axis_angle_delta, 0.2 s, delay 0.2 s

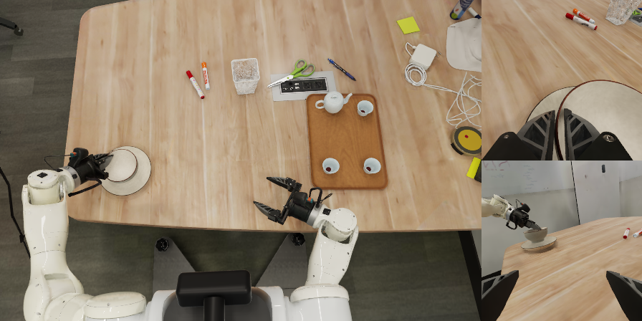R 362 -128 107, 47 88 -9, 86 -48 -18, 89. L 511 383 78, 63 -48 -61, -49 -86 17, 9. Camera 32 -44 1266, 36 -1 -93, -4 -100 0

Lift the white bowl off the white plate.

left position: 0.3 -1.1 2.7; rotation: 0.01 -0.99 -0.12 0.5; gripper: 0.0
